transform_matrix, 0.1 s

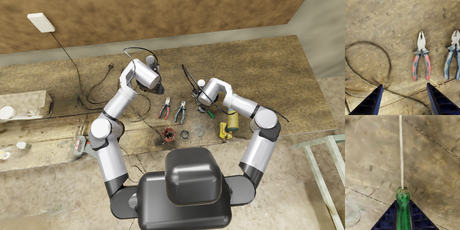R 439 -212 71, 9 -6 -99, 57 -81 10, 18. L 517 94 213, 23 -8 -97, -34 -94 0, 62. Camera 75 24 1083, 33 -2 -95, -9 -100 -1
right matrix: 0.814 0.574 0.090 0.439 0.580 -0.812 -0.064 -0.212 0.036 0.105 -0.994 0.071; gripper: 0.018
left matrix: 0.912 -0.341 0.227 0.517 -0.331 -0.940 -0.084 0.094 0.242 0.001 -0.970 0.213; gripper: 0.062

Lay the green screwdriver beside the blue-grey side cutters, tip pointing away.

right matrix: 0.899 0.433 0.073 0.431 0.437 -0.897 -0.061 -0.199 0.039 0.086 -0.996 0.069; gripper: 0.000
left matrix: 0.913 -0.340 0.227 0.517 -0.330 -0.940 -0.083 0.094 0.242 0.001 -0.970 0.213; gripper: 0.063
